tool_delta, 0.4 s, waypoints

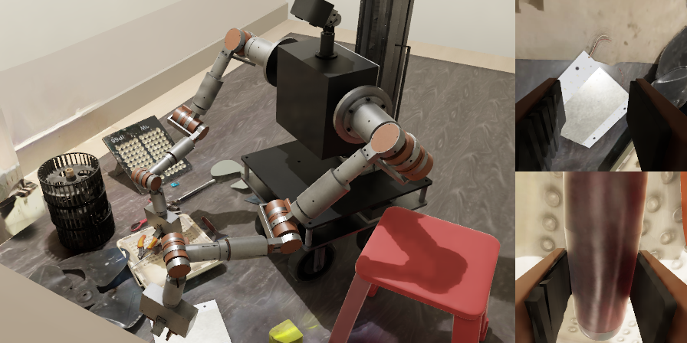R -343 1298 1435, 6 100 7, -79 0 61, 32. L -258 1129 882, -25 96 12, -87 -28 39, 35. Base. Camera 1386, 0 56 83, 100 0 0

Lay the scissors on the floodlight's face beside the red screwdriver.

R502500500500500500516 L500500500500500500499 B500500500
